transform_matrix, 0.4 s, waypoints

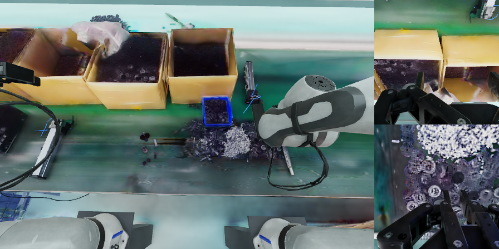R 363 -299 40, 0 1 -100, 100 1 0, 19. L 346 427 380, 46 0 -89, -2 100 -1, 88. Camera 67 13 713, 46 1 -89, 3 -100 0
right matrix: -0.008 1.000 -0.005 0.363 1.000 0.008 0.005 -0.299 0.005 -0.005 -1.000 0.040; gripper: 0.019
left matrix: -0.890 -0.023 0.456 0.346 -0.024 1.000 0.004 0.427 -0.456 -0.007 -0.890 0.380; gripper: 0.088

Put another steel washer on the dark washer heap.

right matrix: -0.008 1.000 0.003 0.364 1.000 0.008 0.006 -0.299 0.006 0.003 -1.000 0.028; gripper: 0.030
